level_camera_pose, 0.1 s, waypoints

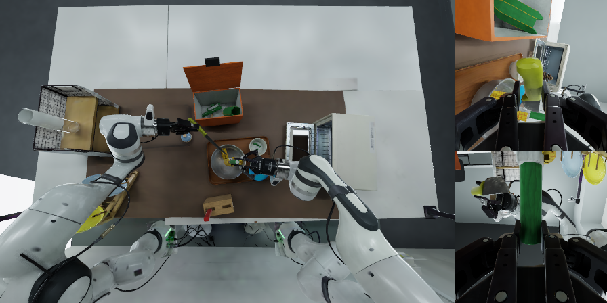R 39 637 13, -99 3 15, -15 -1 -99, 24. L -149 657 173, 92 38 8, 37 -92 14, 30. Camera 874, 0 100 9, 100 0 0
R510659253401503515485499401024 L463664293592538508537408514030

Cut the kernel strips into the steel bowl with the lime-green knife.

R509661253401505514486498401000 L458661282597523510523403500000
